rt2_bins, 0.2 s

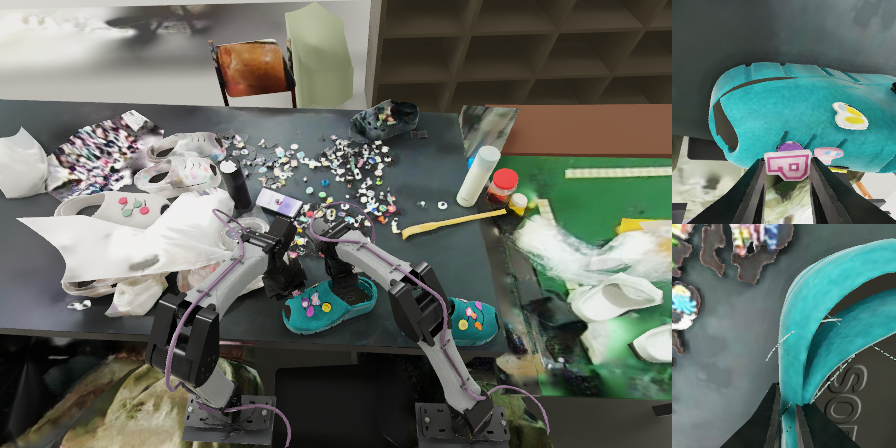R 339 10 66, 3 -11 -99, -95 -31 0, 6. L 274 135 127, -2 -29 -96, 43 -87 26, 26. Camera -93 17 1007, 55 2 -83, 4 -100 0

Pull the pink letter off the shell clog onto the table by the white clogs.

0 128 128 128 127 129 128 255 128 127 128 129 129 127 255
